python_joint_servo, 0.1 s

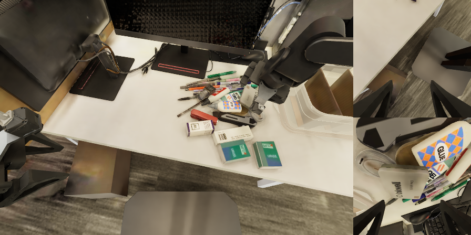R joints -81 45 100 -106 9 65 20, 546 -223 73, 36 1 -93, 47 86 19, 82. L joints -37 -68 27 145 72 -19 -68, 292 243 170, 24 -43 -87, -87 -49 0, 56. Torso joints 100. Base. Camera 219 26 461, 50 0 -87, 0 -100 0
right.servo_j([-1.421, 0.793, 1.746, -1.847, 0.150, 1.141, 0.347])
right.gripper.move(0.082)
left.servo_j([-0.654, -1.189, 0.468, 2.524, 1.259, -0.325, -1.186])
left.gripper.move(0.056)
torso.move(0.100)
base.move(0.000, 0.000, 0.000)

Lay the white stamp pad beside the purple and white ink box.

right.servo_j([-1.411, 0.793, 1.747, -1.841, 0.152, 1.141, 0.347])
right.gripper.move(0.083)
left.gripper.move(0.057)
